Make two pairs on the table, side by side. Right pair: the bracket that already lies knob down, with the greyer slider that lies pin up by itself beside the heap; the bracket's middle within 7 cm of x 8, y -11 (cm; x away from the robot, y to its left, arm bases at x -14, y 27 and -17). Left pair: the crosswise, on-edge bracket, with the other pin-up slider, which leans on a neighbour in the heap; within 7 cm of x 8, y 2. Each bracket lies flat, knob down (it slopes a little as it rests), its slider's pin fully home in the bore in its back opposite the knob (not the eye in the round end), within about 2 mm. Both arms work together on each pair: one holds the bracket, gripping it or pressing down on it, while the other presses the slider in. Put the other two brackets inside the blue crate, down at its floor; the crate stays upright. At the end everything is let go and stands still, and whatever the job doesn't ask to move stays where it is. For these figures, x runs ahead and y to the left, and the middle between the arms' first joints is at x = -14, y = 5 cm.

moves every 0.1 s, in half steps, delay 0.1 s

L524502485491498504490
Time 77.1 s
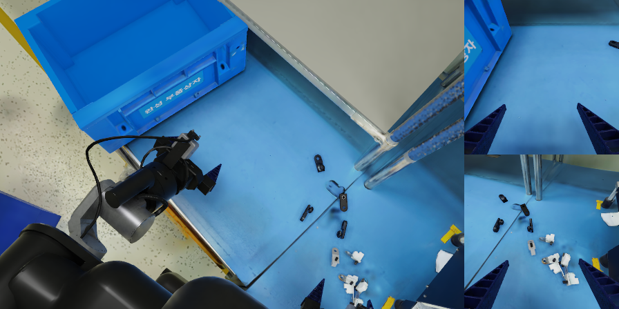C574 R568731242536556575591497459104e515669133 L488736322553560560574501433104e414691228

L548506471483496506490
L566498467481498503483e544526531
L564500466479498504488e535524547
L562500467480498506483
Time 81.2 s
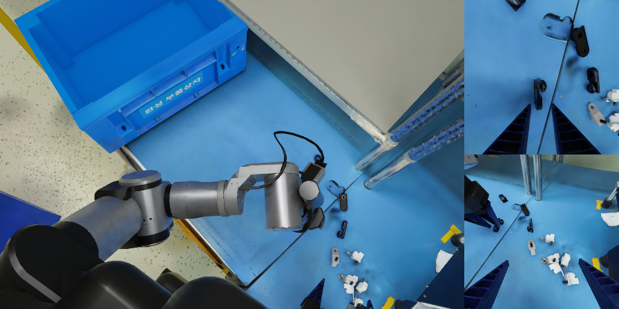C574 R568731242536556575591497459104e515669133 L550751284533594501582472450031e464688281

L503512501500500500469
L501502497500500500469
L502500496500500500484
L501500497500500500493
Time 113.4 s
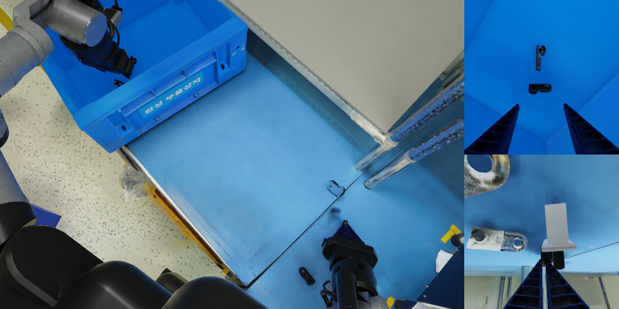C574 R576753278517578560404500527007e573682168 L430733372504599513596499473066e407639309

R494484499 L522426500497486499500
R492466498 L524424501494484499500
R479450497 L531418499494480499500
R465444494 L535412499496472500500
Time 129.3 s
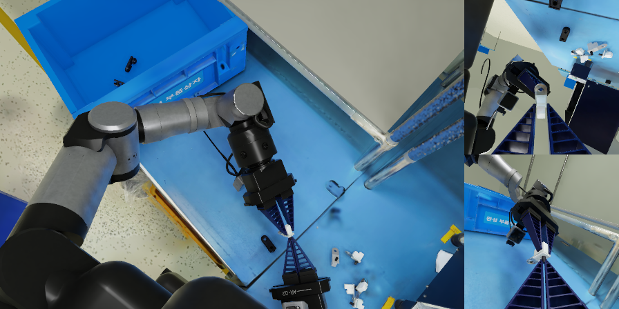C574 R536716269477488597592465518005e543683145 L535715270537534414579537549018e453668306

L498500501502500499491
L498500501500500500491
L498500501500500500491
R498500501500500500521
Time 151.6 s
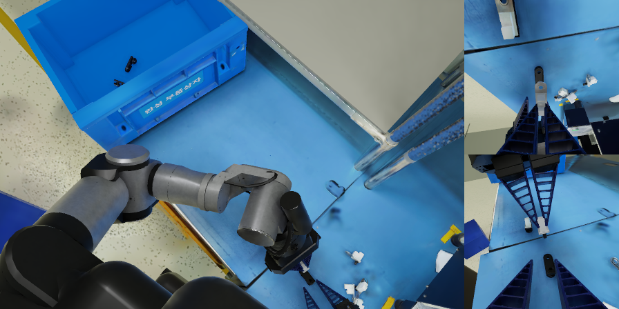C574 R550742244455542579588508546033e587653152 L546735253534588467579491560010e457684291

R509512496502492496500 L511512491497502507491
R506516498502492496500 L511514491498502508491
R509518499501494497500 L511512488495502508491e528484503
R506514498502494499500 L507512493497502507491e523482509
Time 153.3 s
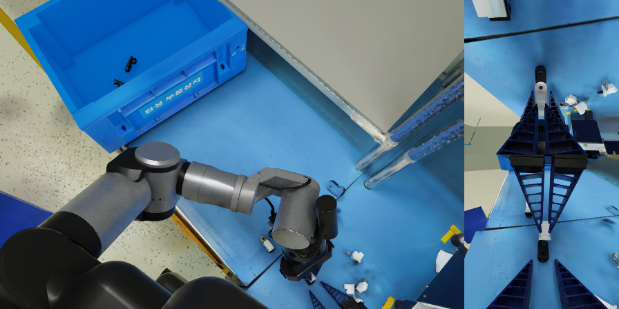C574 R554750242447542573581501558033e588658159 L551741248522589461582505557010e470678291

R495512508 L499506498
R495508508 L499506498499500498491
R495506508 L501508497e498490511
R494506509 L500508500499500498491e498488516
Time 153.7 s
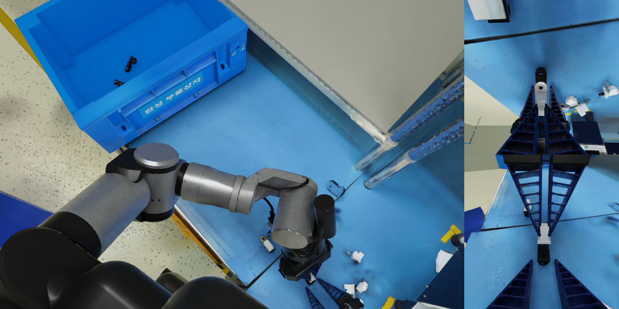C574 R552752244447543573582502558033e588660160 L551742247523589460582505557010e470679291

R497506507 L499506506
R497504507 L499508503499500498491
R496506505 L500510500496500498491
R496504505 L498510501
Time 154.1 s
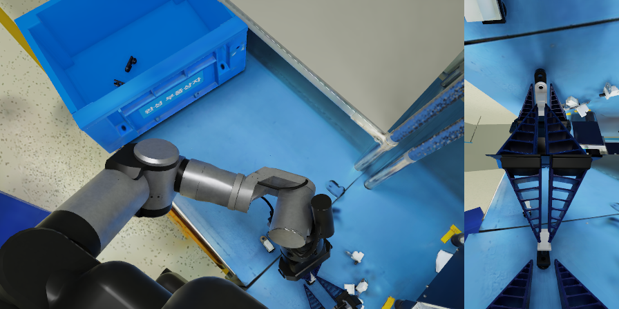C574 R551753245447543573582502558033e587661161 L551744247524588459582504557010e469677292

R499502503499500503467 L499506503
R500502500499500503467 Le500494507
R500502500500500500482 Le500492507
R498502501500500500484 L499500506
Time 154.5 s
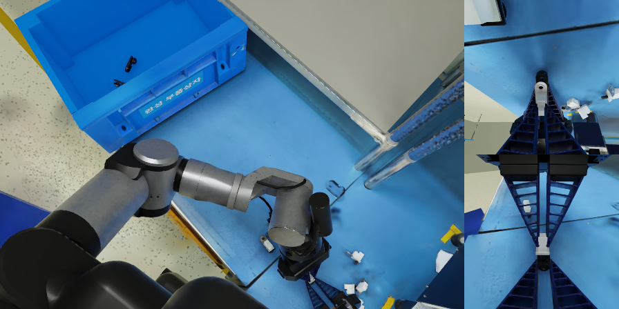C574 R551753246447542573582503558018e587662161 L551745247524587458582505557010e469677292

R498502501500500500483
R500502500499500498484
hold
hold
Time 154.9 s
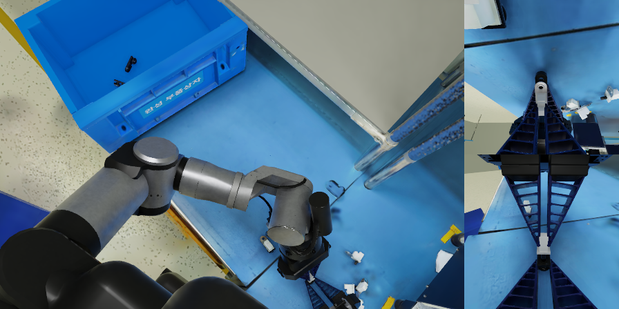C574 R551753246447542573582503558018e587662161 L551745247524588458582505557010e469677293

hold
hold
L502504499503500501491
L501510497506498501491
L503512493
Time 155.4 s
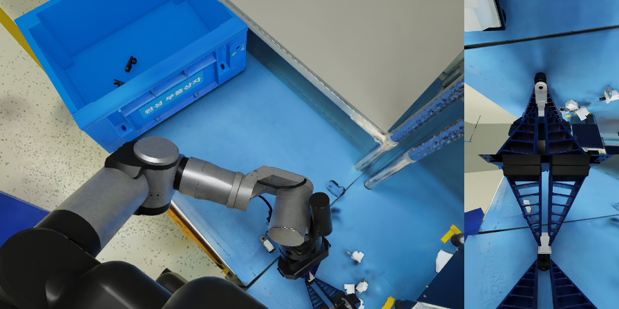C574 R551753246447542573581502558018e587662161 L551745248524588460582504558010e469677293

L503510491
L501512494
L501512494
L501512494e507494503
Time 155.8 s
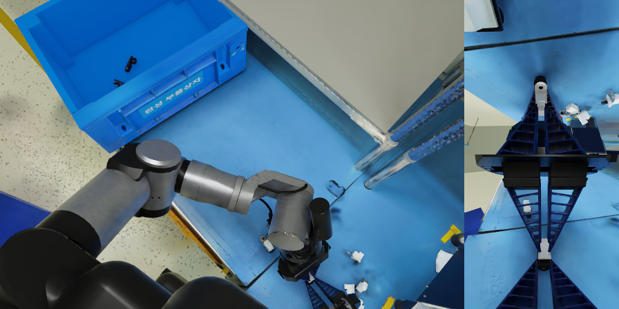C574 R551753246447542573581502558018e587662161 L551747247524589460581504558010e470677292

L501512494e508492505
L501508497
L499506498
L499506498
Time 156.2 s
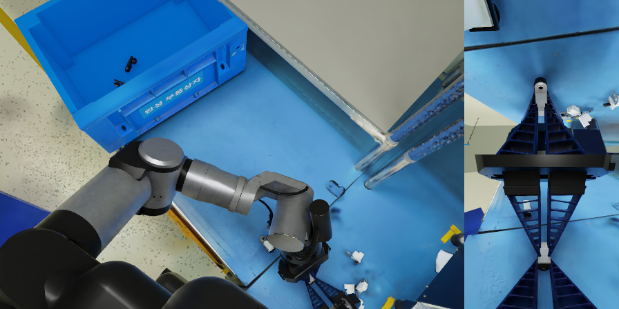C574 R551753246447542573581502558018e587662161 L551749246524588460582504558010e470676293

L499506498
L499506498
L499504498
L499504498
L499504498
L499504498
L499504498
L499504498
L499504498
L499504498
L499504498500500500519
L497504499500500500519
R499500498500500500519 L498502501500500500514
R499500498500500500519 L498500501
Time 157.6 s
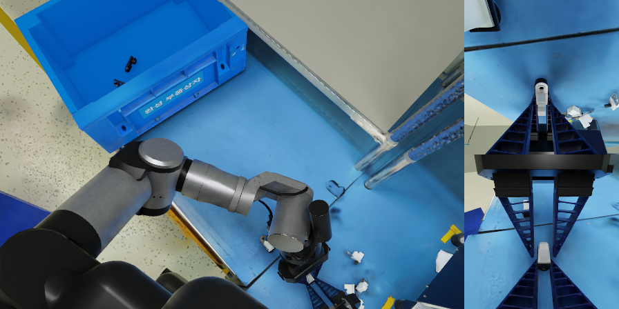C574 R551753246447542573581502558018e587662161 L551749246524588460582504558027e470676293

R499498498501500502515 L496490505
R499494503 L495480510e499484517
R506482494 L493462519e494476528
R510470486 L487448525
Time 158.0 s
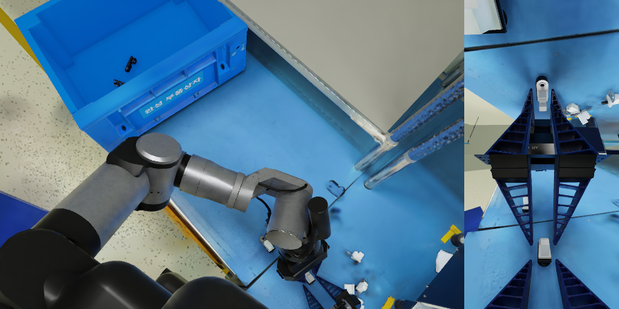C574 R552754245447543573582503558036e587662161 L550747247524588460581504558028e470675294

R512448485 L479434530
R508430490 L475426535
R509422492 L472424537
R506422491 L472422537
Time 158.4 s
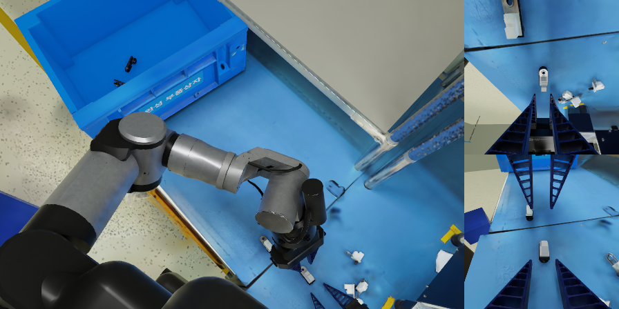C574 R555744241447543573582502558036e590653157 L545732254524589460581504558028e464669303

R501452497 L485454521
R495480503 L499486506e497504499
R496490505 Le503510493
R499492506 L502500496
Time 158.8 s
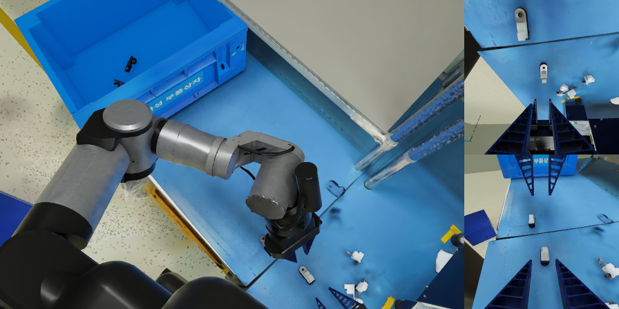C574 R556737239447543573582503558036e591645155 L542725259524589460581504558028e461665306

R499492506
R499492506
R497492507
R497492507
R497492507
R497492507
R497492507
R498492504
R499494503
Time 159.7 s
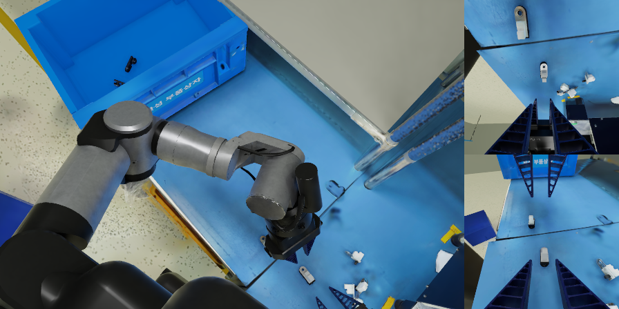C574 R556737240447543573582503558036e591645155 L542725258524588460582504558028e461666306

R500498500
hold
hold
hold
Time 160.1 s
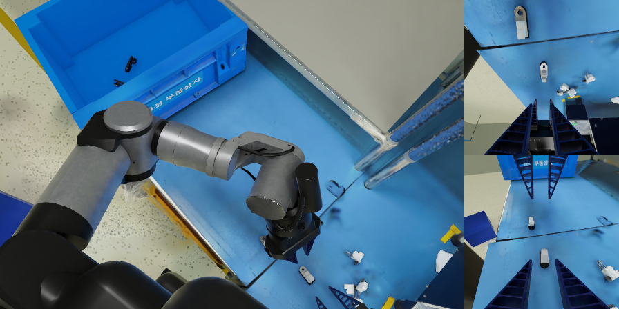C574 R555736240447542573582503558036e591645155 L542725258524588460582504558028e461666306

hold
hold
hold
hold
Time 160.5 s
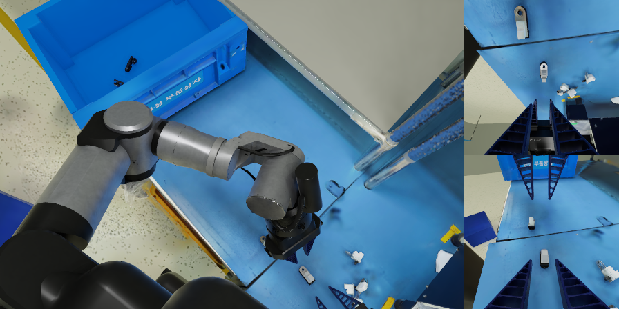C574 R555736240447542573582503558036e591645155 L542725258524588460582504558028e461666306

hold
hold
hold
hold
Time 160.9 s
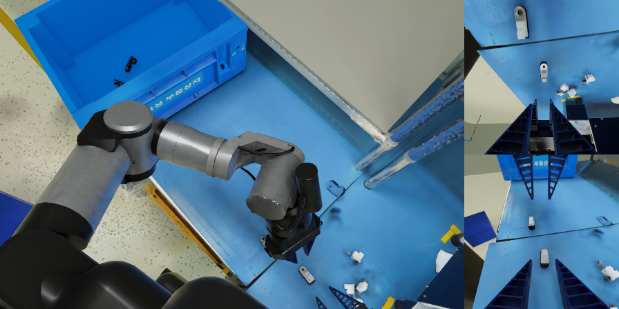C574 R555736240447542573582503558036e591645155 L542725258524588460582504558028e461666306

done
